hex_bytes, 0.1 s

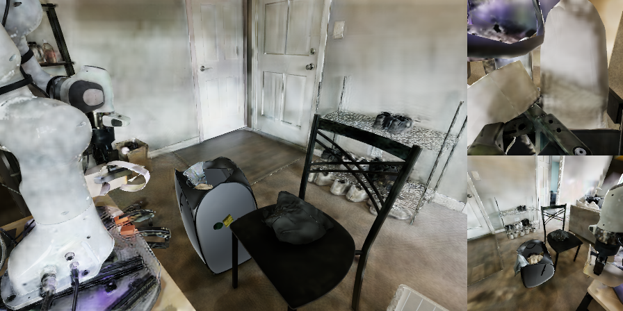R -457 413 712, -8 99 -13, -79 1 61, 68. Camera 479, -1 45 89, 100 3 0

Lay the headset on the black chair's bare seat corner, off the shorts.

7FB7FD80A800800800AF9
